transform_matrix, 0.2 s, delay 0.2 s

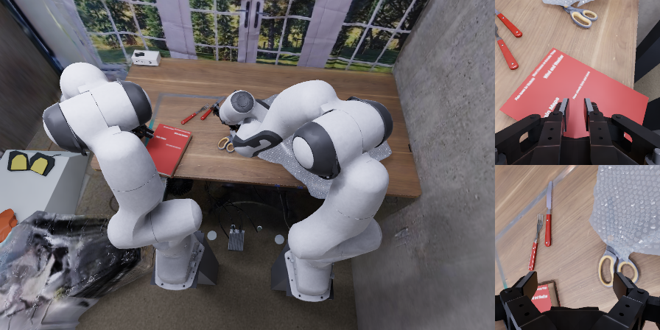R 494 128 173, 42 28 -86, -43 -77 -46, 85. L 438 444 126, 5 -66 -75, -96 -25 16, 19. Camera -197 -14 1095, 47 3 -88, 7 -100 1
right matrix: 0.801 -0.431 0.416 0.494 -0.565 -0.775 0.284 0.128 0.200 -0.463 -0.864 0.173; gripper: 0.085
left matrix: 0.289 -0.956 0.047 0.438 -0.707 -0.247 -0.662 0.444 0.645 0.158 -0.748 0.126; gripper: 0.019

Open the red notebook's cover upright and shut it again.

right matrix: 0.862 -0.338 0.378 0.482 -0.484 -0.774 0.409 0.182 0.154 -0.536 -0.830 0.148
left matrix: 0.281 -0.945 0.165 0.446 -0.604 -0.308 -0.735 0.476 0.745 0.106 -0.658 0.105; gripper: 0.009
